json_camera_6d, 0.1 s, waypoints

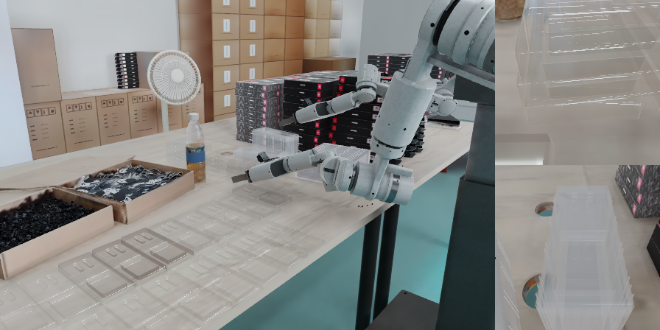R 161 -158 1504, -64 17 75, 72 -21 66, 94. L -2 33 1340, -67 19 71, 68 -23 70, 94. Camera 478, 0 -95 -31
{"right": {"position": [0.161, -0.158, 1.504], "rotation": [-0.270, -0.963, -0.010, 0.722, -0.209, 0.659], "gripper": 0.094}, "left": {"position": [-0.002, 0.033, 1.340], "rotation": [-0.296, -0.955, -0.029, 0.676, -0.231, 0.699], "gripper": 0.094}}

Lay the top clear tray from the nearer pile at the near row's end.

{"right": {"position": [0.161, -0.160, 1.505], "rotation": [-0.275, -0.961, -0.010, 0.730, -0.215, 0.649], "gripper": 0.093}, "left": {"position": [0.001, 0.029, 1.342], "rotation": [-0.299, -0.954, -0.032, 0.677, -0.236, 0.697], "gripper": 0.094}}
